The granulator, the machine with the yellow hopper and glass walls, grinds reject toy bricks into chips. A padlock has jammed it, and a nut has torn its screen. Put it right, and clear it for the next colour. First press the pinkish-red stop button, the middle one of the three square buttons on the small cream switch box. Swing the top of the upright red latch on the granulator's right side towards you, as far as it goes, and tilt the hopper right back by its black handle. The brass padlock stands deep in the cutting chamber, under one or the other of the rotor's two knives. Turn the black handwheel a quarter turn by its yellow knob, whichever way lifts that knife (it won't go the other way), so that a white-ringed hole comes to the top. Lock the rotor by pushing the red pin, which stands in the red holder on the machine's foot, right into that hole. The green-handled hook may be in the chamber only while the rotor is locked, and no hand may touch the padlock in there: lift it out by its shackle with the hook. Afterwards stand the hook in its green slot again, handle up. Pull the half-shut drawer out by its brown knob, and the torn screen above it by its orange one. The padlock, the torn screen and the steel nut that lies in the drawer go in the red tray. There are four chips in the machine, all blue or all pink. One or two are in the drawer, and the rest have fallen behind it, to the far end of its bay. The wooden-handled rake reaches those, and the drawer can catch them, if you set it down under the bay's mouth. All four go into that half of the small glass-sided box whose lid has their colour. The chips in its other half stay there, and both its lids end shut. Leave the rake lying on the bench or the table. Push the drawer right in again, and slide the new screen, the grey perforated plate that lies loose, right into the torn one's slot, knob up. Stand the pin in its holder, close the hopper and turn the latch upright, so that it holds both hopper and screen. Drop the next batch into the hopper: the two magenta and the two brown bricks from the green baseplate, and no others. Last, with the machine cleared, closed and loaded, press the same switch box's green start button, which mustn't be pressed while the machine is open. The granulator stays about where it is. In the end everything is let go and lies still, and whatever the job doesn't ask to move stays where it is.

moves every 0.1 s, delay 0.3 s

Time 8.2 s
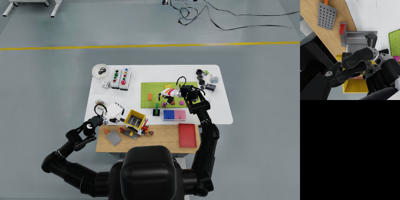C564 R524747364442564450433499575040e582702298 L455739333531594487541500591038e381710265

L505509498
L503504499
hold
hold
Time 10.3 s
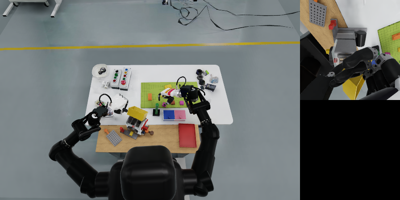C564 R524747364442564450433499575040e582702298 L462730345531594486541500591016e388707279

L508505515e507490509
L506504511
L503503506
L501501502
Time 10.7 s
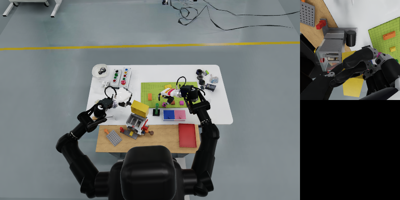C564 R524747364442564450433499575040e582702298 L467731356531594486541500591016e395705287

hold
hold
L500500499500500500524
L500500499500500500524
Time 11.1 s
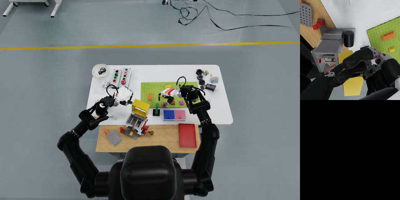C564 R524747364442564450433499575040e582702298 L468732358531594485541501591016e396704289

L500500500500500500515
L500500500500500500505
hold
hold
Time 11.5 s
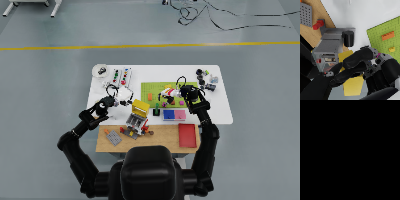C564 R524747364442564450433499575040e582702298 L469732358531594486541501591030e396704289

hold
L497490501
L494481502
L497471500498501497500
L503467496495501495500
L509461485489501490500e501475502
